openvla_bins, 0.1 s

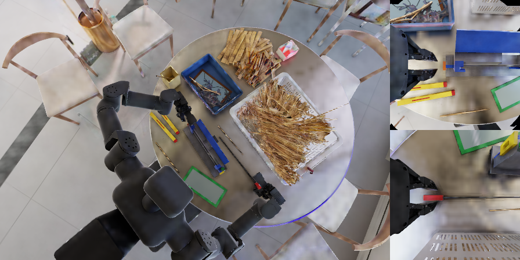R 398 353 1375, -8 10 99, 80 -59 12, 39. L -56 -74 1405, 9 34 94, -84 53 -11, 25. Camera 1450, 0 -20 -98

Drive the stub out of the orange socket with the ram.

128 128 132 128 128 128 89 128 128 128 128 128 128 61
